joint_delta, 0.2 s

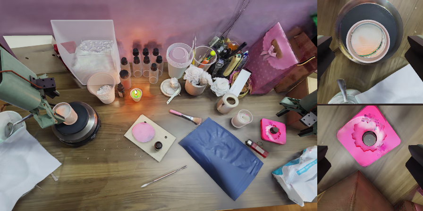R joints 125 -59 -84 -91 41 127 -109, 435 -469 96, 0 0 -100, 82 58 0, 73. L joints 17 57 -22 -100 -79 86 -8, 477 243 170, 5 -12 -99, -94 -35 0, 69. Camera 268 0 626, 42 -7 -91, -5 -100 5

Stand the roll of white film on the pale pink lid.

R500500500500500500500502 L487496493496488513495501
